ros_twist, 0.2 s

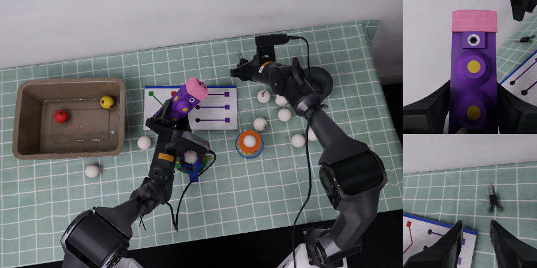R 502 -174 116, 52 22 -83, 7 -98 -21, 31. L 399 35 143, 93 -31 -16, -34 -66 -67, 49. Camera 123 6 1002, 22 -3 -97, -14 -99 0

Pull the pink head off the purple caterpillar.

right_twist: {linear: {x: -0.090, y: 0.077, z: 0.135}, angular: {x: 0.55, y: 0.33, z: -0.26}}
right_gripper: {position: 0.032}
left_twist: {linear: {x: 0.000, y: 0.000, z: 0.000}, angular: {x: 0.00, y: 0.00, z: 0.00}}
left_gripper: {position: 0.038}
